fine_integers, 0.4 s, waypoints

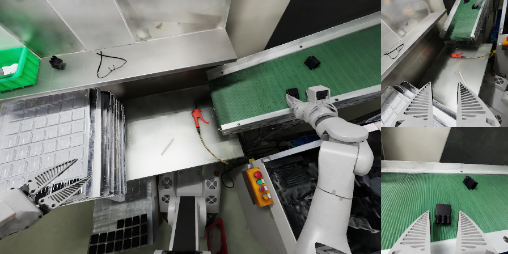R 683 -516 340, 80 -22 -55, -1 -93 37, 65. L 342 320 438, 68 -38 -63, -69 -63 -36, 59. Camera 308 -35 890, 37 2 -93, 0 -100 -2
68297,-51648,34012,24919,2296,12600,6477,34214,31983,43794,24892,-13510,13397,5911

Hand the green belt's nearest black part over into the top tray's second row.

68506,-51472,34124,24922,2264,12705,6636,38510,20016,45705,21555,-17966,13296,6378
